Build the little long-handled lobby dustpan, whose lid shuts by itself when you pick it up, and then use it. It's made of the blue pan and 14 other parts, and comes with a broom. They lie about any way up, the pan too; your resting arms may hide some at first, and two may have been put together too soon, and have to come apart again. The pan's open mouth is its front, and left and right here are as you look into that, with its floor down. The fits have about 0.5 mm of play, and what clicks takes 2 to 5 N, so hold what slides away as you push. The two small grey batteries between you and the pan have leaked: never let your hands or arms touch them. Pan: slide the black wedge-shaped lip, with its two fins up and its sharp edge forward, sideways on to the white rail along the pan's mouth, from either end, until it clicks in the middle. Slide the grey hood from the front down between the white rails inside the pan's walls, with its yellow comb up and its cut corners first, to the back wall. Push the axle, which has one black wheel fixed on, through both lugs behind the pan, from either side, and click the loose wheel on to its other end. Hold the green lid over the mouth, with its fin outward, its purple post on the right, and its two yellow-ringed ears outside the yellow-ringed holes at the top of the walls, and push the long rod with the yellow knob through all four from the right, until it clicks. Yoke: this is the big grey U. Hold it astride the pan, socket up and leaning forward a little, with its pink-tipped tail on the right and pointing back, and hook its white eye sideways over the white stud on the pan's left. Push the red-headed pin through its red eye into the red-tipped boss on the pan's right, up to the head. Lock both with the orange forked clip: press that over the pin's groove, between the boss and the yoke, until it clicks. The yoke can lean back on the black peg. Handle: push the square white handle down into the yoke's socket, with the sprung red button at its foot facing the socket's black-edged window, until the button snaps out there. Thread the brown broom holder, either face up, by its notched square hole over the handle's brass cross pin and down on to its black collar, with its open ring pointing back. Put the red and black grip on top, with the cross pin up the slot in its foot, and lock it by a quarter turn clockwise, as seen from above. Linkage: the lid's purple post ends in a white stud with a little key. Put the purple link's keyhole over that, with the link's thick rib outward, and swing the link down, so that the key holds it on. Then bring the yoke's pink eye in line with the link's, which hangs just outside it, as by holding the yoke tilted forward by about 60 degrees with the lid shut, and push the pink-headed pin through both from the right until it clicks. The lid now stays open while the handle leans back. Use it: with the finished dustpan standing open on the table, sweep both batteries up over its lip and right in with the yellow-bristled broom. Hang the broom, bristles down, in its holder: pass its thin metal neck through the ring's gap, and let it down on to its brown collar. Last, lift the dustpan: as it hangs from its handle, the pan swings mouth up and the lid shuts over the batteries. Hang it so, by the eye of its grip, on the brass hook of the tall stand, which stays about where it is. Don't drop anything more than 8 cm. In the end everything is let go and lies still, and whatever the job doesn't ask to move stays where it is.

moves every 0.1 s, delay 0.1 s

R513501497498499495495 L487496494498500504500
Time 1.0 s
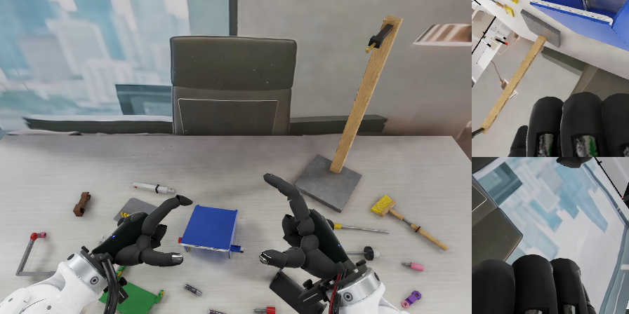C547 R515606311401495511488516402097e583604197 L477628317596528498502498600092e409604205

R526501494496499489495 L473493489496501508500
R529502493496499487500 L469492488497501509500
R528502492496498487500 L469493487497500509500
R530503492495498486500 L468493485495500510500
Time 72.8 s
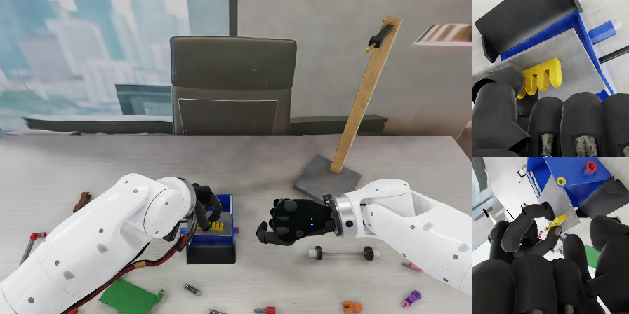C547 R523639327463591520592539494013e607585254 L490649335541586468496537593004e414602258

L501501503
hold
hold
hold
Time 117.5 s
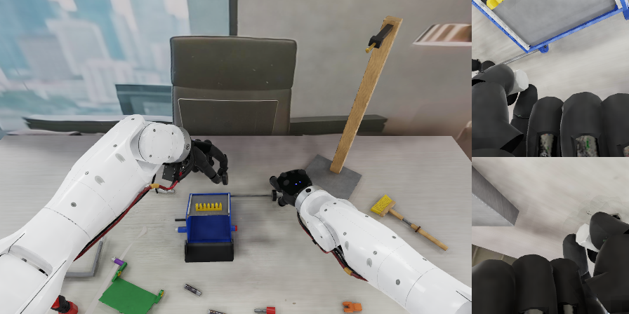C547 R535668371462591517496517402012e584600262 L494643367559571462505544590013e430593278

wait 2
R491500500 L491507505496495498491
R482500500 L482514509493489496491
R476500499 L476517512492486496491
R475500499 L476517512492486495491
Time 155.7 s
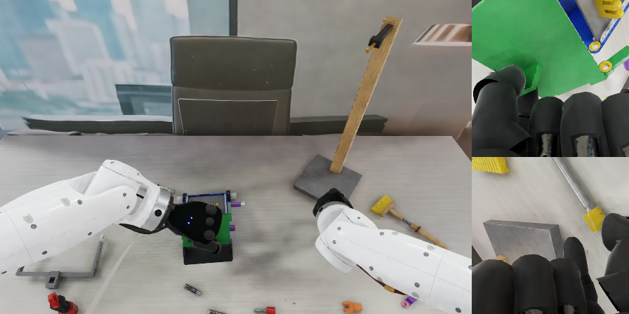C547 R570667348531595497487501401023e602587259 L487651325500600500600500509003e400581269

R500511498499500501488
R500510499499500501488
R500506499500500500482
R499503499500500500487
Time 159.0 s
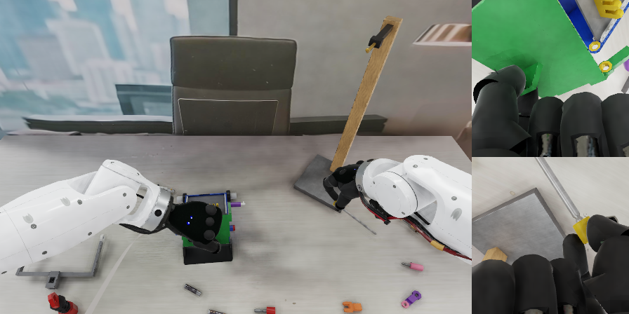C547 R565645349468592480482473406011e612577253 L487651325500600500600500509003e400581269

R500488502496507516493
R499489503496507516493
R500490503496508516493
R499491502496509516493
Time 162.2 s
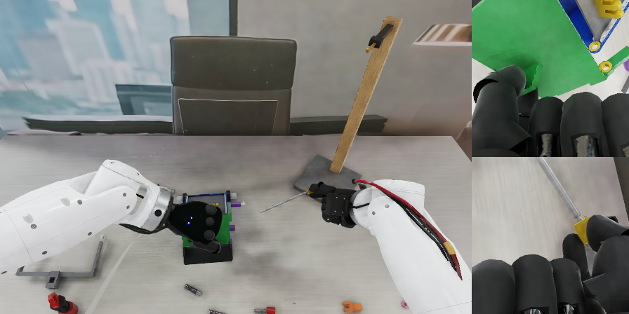C547 R553642355439509579484401499010e582610238 L487651325500600500600500509003e400581269

R492505502495507505493e489503505
R496507501493509505493e490502506
R496508501493508504493
R495507501493508504493
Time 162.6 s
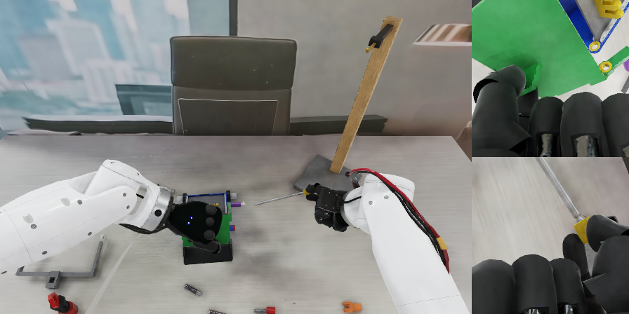C547 R551645356448513585491401510010e575613240 L487651325500600500600500509003e400581269

R495507501493509505493
R493507502493508506493e493500508
R494505501495506504493e506497506
R500503500
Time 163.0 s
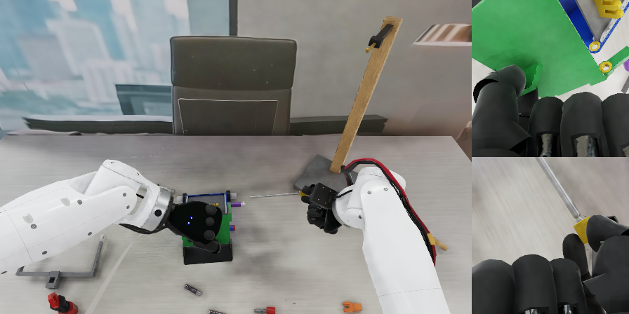C547 R549647357458518589500402520010e569614243 L487651325500600500600500509003e400581269

R501502500
hold
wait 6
R500506494 L501502503500499505500
R499512487 L502505505500499510500
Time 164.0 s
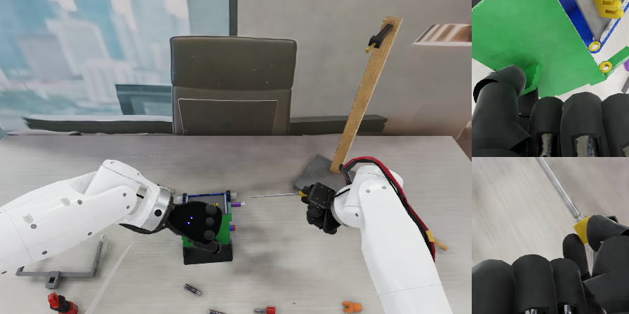C547 R549648357459519589500402521010e571613243 L486652325498600500599502510003e400582269

R499516483e519498484 L505504505500500507500
R499517483e524496484 L504505504500500504500
R500515484500500498493 L499505502e501490509
R497513486 L498502500e497487508
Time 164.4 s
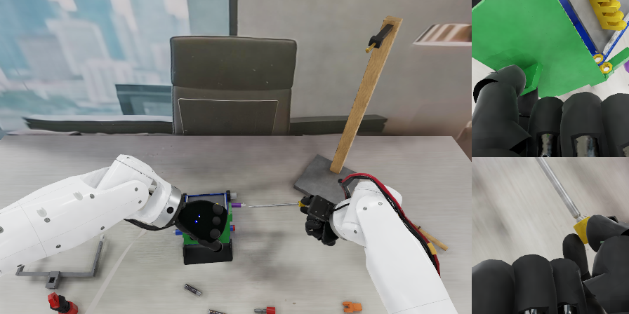C547 R549653351460519590500402520010e576613238 L487654327490599499599510511003e403582272

R487507491e506498495 L493501501
R483503495e505498501 L495500501
R488500498 L498501499
R490499500 L499501500500500499500
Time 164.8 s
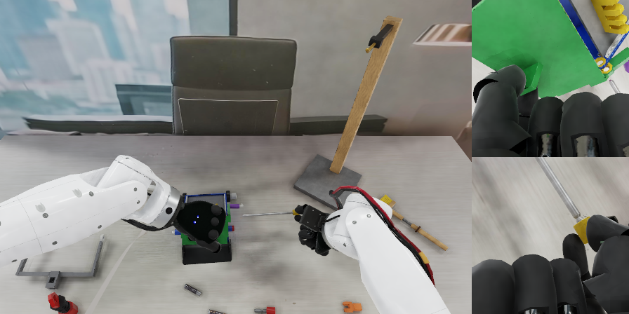C547 R545656348460519590500402521010e578613236 L486654327489599500599511511003e402579273

R489499500 Le498492504
R487499500 L499502500500500499500e498491505
R489498500e503498504 L498502501
R494498500e506497504 L499501500500500499500
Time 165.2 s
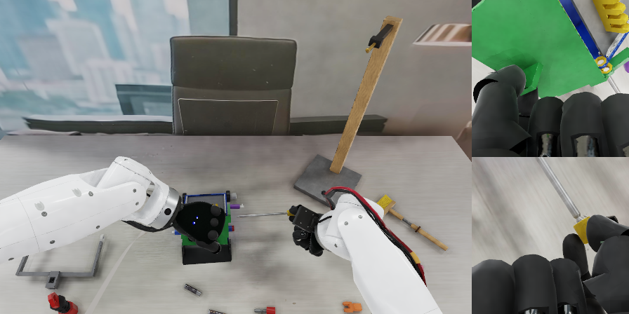C547 R541656348460519590500402521010e577613236 L486654327490600500599510510003e402577274

L500501500499500497500
L500502500500500496500
L500505501500500497500
L501506500500500497500
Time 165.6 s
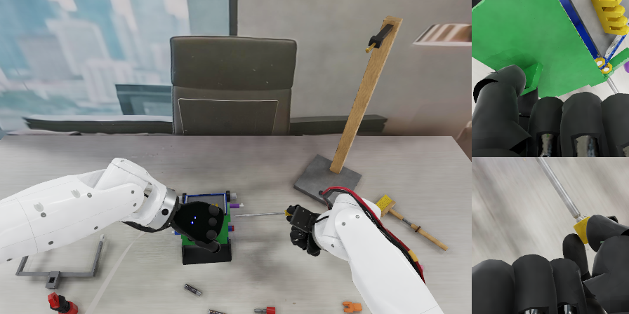C547 R540656348460519589499402521010e578612237 L486655327493600500599507510003e401577274

L501507499500500496500
L502506498500500495500e499498501
L501504498500500497500e500497502
Re504498502 L499502499
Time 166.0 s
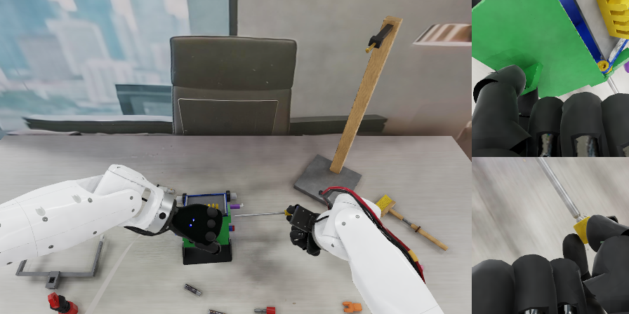C547 R540656348460519589500402521010e578612237 L486657327498600500599502511003e401577274

Re504498502
hold
hold
hold
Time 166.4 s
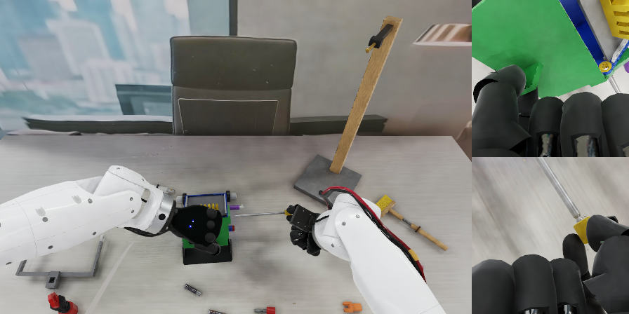C547 R540656348460519589500402521010e579612237 L486657327498600500599502511003e401577274

hold
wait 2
R498500500
R496500500
R495500500
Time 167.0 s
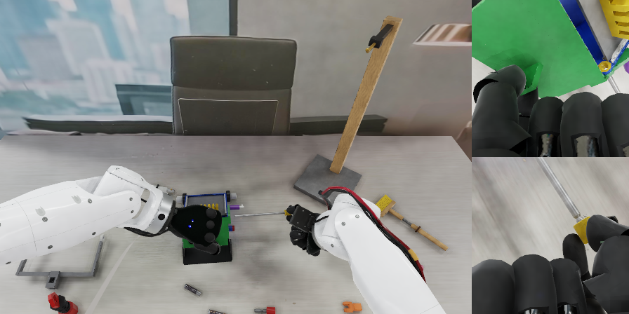C547 R540656348460519589499402521010e579612237 L486657327499600500599501511003e401577274

R494500500
R494500500
R494500500
R494500500
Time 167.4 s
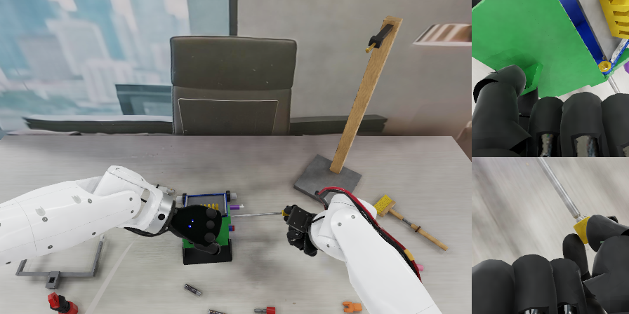C547 R538656348460519589499402521010e578612238 L486657327499600500599501511003e401577274

R494499500
R494499500
R494500500
R496501499
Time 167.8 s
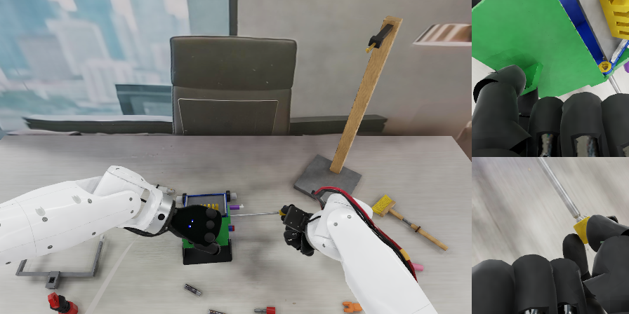C547 R536655348460519590499402521010e577612238 L486657327499600500599501511003e401577274

R498501499
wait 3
R497500500
R495500499
R495500499
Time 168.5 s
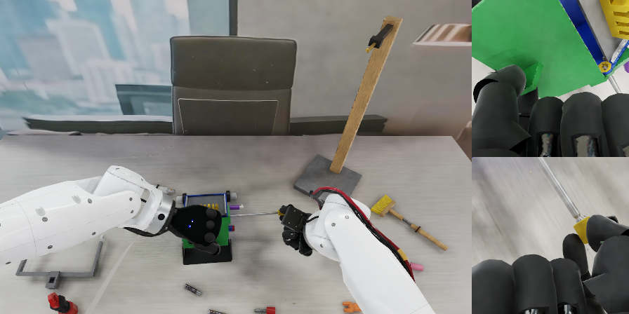C547 R535656348460519590499402520010e577613238 L486657327499600500599501511003e401577274

R495500499
R495500499
R494500499
R496500500
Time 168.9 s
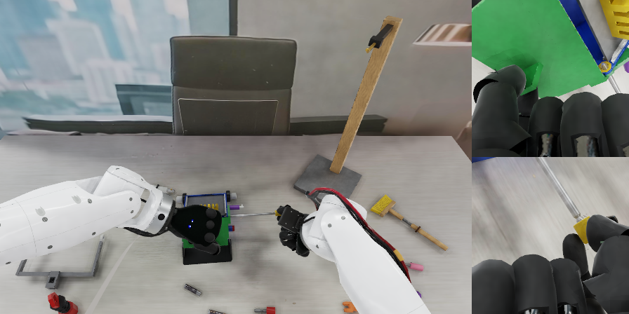C547 R533656347460519590499402521010e576613238 L486657327499600500599501511003e401577274

hold
hold
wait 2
R489500500
R478500499
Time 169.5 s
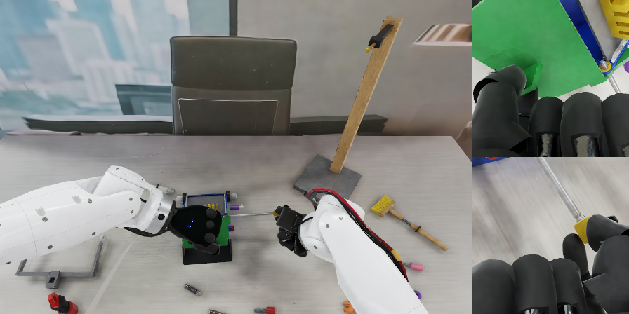C547 R532656347460519590499402520010e575613238 L486657327499600500599501511003e401577274

R470500498
R469500498
R481500499
R484500499
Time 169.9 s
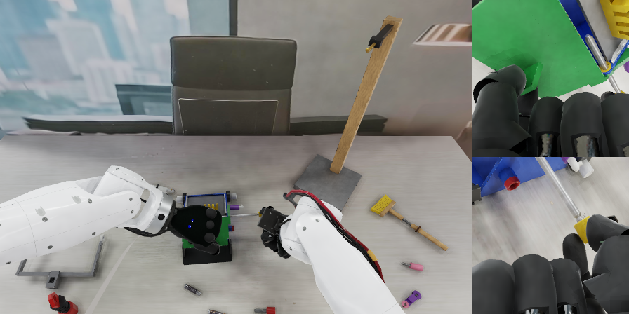C547 R522656346460519590499402521010e569614240 L486657327498600500599501511003e401577274

R484500500
R481500499
R489499500
R492499500
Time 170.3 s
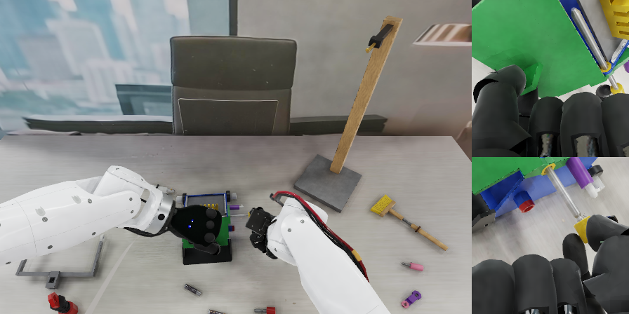C547 R516656346460519589499402521010e566615241 L486657327498600500599501511003e401577274

R492500500
R491500500e489502499
R492500500e489502499
R492500499
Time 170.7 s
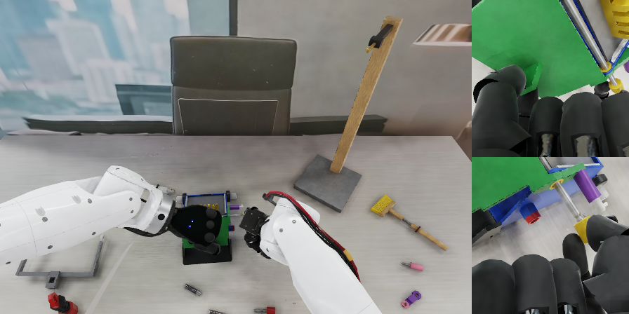C547 R513655346459519589499402520010e563615241 L486657327499600500599501511003e401577274

R492500499
R493500500
R495500500
hold
